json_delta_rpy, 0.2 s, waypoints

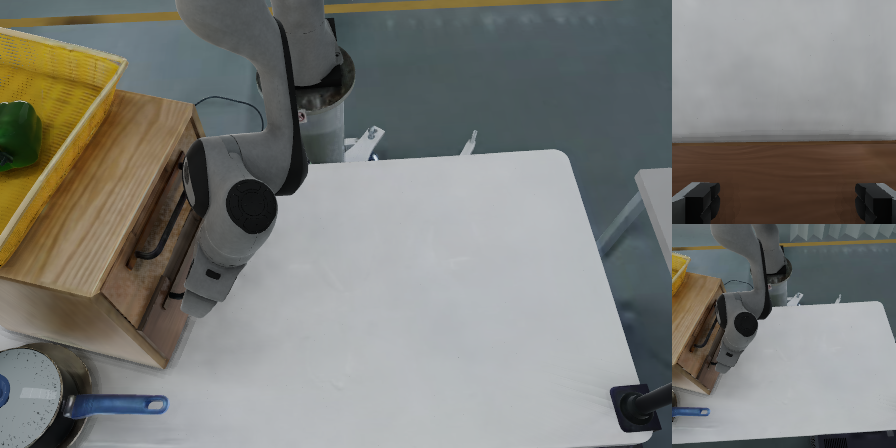R 561 -190 118, -14 -40 -91, 94 -35 1, 78. Camera 981 12 997, -48 2 -88, 9 100 -2

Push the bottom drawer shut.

{"arm": {"position": {"x": -17.3, "y": -12.0, "z": 8.0}, "rotation": {"roll": 0.4, "pitch": 0.8, "yaw": 0.3}}}
